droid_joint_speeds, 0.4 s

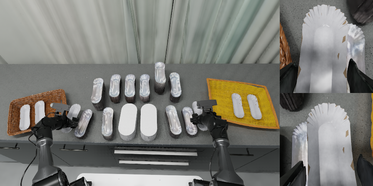R joints -10 73 -53 12 40 -17, 327 -320 116, 58 1 -82, 7 -100 4, 63. L joints 25 78 -57 -28 49 48, 319 362 111, 58 -11 -81, -20 -98 -1, 63. Camera -106 -21 986, 56 2 -83, 0 -100 -2

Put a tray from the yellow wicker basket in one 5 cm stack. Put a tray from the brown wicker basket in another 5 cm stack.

[0.00, 0.00, 0.00, 0.00, 0.01, 0.00, 0.42, -0.01, -0.01, 0.00, 0.01, -0.01, -0.02, 0.41]
